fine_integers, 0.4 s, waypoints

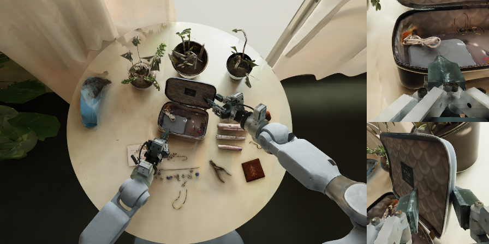R 634 29 103, 47 78 -40, 69 -61 -38, 37. L 497 163 48, 87 -24 -43, -26 -96 0, 0. Camera 269 71 1353, 20 3 -98, 15 -99 0
63388,2928,10285,-20552,-6368,-10549,3726,49688,16304,4842,25196,-3422,15952,0

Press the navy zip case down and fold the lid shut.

60434,3018,11350,-20102,-9555,-12364,3615,49496,16275,4528,25240,-3398,15855,0
